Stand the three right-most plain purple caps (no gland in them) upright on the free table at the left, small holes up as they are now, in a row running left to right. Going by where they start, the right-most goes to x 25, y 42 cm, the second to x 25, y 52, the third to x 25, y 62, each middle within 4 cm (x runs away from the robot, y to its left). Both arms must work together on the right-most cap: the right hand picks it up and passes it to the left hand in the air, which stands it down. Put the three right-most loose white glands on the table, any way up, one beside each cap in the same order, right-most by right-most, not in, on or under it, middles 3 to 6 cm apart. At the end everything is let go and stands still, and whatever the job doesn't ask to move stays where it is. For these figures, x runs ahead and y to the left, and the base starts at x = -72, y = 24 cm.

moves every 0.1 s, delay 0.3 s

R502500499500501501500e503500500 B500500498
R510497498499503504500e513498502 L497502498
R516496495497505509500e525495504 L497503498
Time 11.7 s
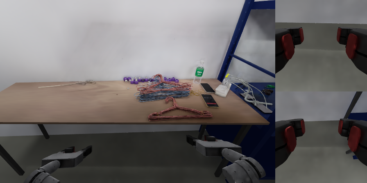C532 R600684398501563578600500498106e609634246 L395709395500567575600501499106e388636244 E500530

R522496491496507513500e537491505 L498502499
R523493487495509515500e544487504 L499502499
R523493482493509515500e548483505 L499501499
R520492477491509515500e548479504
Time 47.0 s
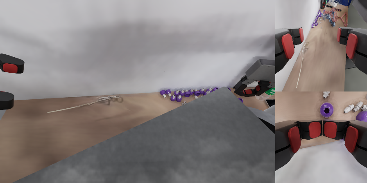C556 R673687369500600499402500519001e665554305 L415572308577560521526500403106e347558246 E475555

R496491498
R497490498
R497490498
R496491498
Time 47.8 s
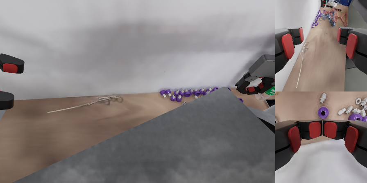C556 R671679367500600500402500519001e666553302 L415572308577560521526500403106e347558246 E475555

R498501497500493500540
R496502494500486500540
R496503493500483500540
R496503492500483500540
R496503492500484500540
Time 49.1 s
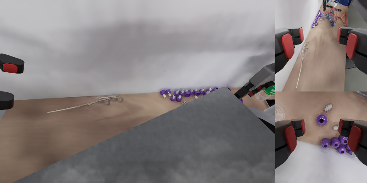C556 R666682361500600500408500461106e666548297 L415572308577560521526500403106e347558246 E475555

R500507498
R500507500
R500506500
R500505500
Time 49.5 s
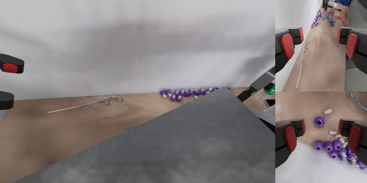C556 R666684359500600500415500448106e666547296 L415572308577560521526500403106e347558246 E475555

R499505500
R499505500
R500505500
R500504500
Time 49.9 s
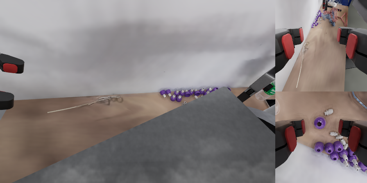C556 R666686359500600500415500448106e666547296 L415572308577560521526500403106e347558246 E475555

R500503500
R500503500
R500503500
R500504500
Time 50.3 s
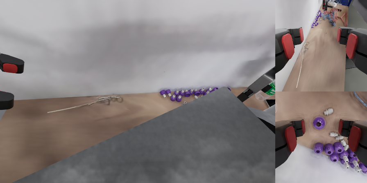C556 R665688359500600500415500448106e666548297 L415572308577560521526500403106e347558246 E475555

R500504499
R500503499
R500502500
R500502500
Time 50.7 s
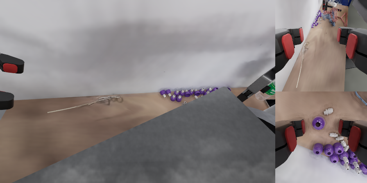C556 R665689359500600500415500448106e666548298 L415572308577560521526500403106e347558246 E475555

R500502500
R501502500
hold
R500501500
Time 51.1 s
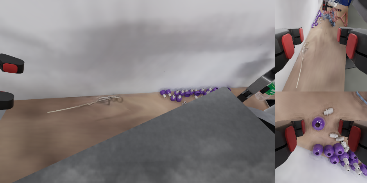C556 R665690359500600500415500448106e666548298 L415572308577560521526500403106e347558246 E475555

R499501500
R500501500
R500501500
hold
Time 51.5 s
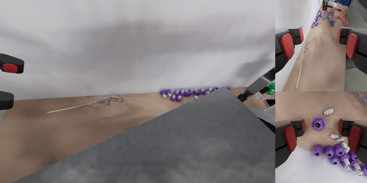C556 R665691359500600500415500448106e666548298 L415572308577560521526500403106e347558246 E475555

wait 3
R500501500
hold
R500501500
R500502500
hold
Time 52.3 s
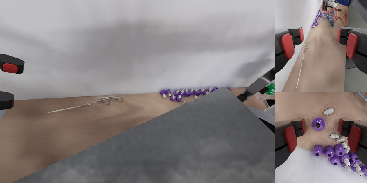C556 R665691359500600500415500448106e666548298 L415572308577560521526500403106e347558246 E475555

R500502500
hold
hold
hold
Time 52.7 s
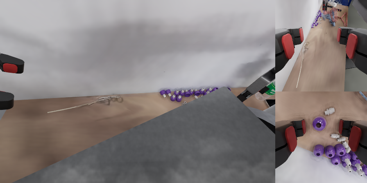C556 R666691360500600500414500448106e666548299 L414572308577560521526500403106e347558246 E475555

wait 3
R499502499
hold
hold
R500497500
R500493500
R501495501500500500495
R503498501500500500495
R504500501500500500489
R504501500500500500489
R504502500500500500489
R504502500500500500489
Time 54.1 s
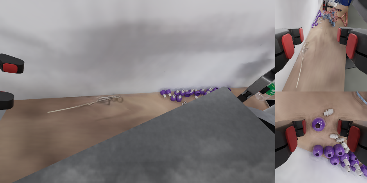C556 R666691359500600499415500448086e666548298 L415572308577560521526500403106e347558246 E475555

R502503501500500500489
R500503501500500500489
R500502500500500500489
R500501500500500500489
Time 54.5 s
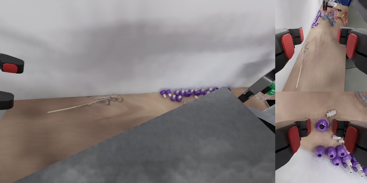C556 R668691359500600500414500448041e666548299 L415572308577560521526500403106e347558246 E475555

R500502500500500500489
R500502500500500500490
R500501500500500500491
R500501501500500500495
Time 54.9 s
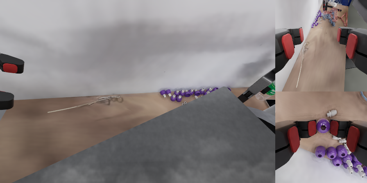C556 R668692359500600500414500448027e666549299 L415572308577560521526500403106e347558246 E475555

R500496501500500500496
R500491500
R500488499
R500487500500500500505
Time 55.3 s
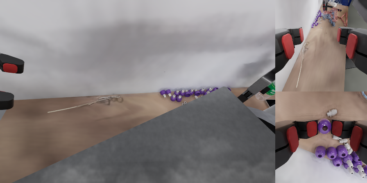C556 R668692359500600499414500448008e666549299 L414572308577560521526500403106e347558246 E475555

R501487500
R500487500
R500486501
R500486500
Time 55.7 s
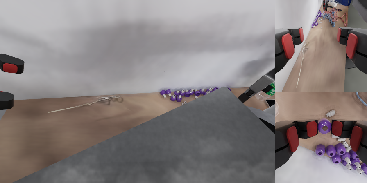C556 R668687359500600499414499449008e666548297 L415572308577560521526500403106e347558246 E475555

R500492500
hold
hold
hold
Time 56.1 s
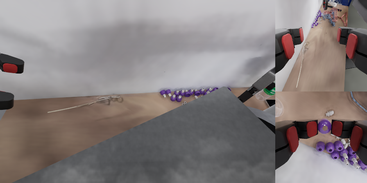C556 R668682359500600499414500449008e666547296 L414572308577560521526500403106e347558246 E475555

R496499500e500500500
R486494501499501501500e500502502
R473488502e500503504
R463481503498501501500e500505505
R458475502498501501500e500507507
